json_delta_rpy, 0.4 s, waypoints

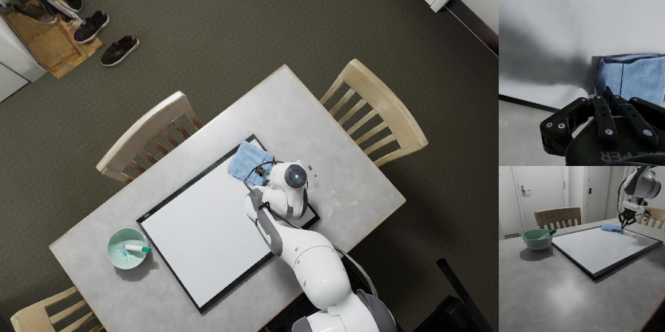R 644 -252 47, 21 8 -97, 89 39 22, 9. Camera 560 -93 1292, 13 -11 -99, -64 -77 0

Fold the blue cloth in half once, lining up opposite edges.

{"arm": {"position": {"x": -84.7, "y": 16.0, "z": 63.3}, "rotation": {"roll": -3.7, "pitch": 9.6, "yaw": -0.7}, "grip": 0.00}}
